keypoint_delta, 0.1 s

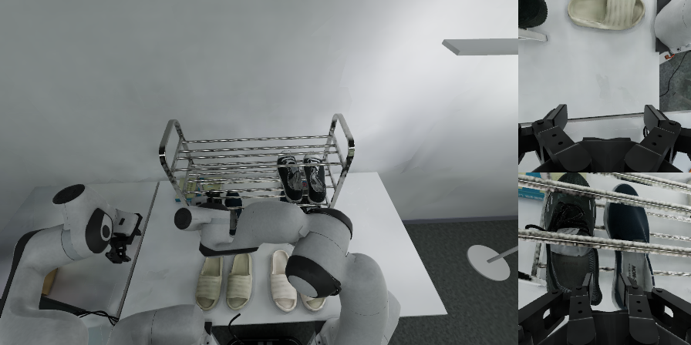R -217 934 523, 13 87 48, 98 -20 8, 30. L -458 767 321, 3 100 1, -5 1 -100, 85. Camera 1135, -1 76 65, 100 2 0

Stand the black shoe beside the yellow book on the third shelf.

R499512514494502500503501501 L500500500500500500500500500
